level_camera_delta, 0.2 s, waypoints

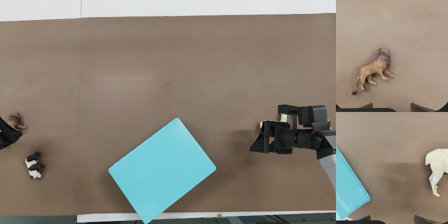R 312 764 -23, -47 88 6, 88 47 -4, 74. L -569 775 16, -12 89 44, 91 -9 41, 65. Camera 865, -1 99 14, 100 1 0

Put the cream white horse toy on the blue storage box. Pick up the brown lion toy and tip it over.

R540505520527465497499 L468510504502516511501
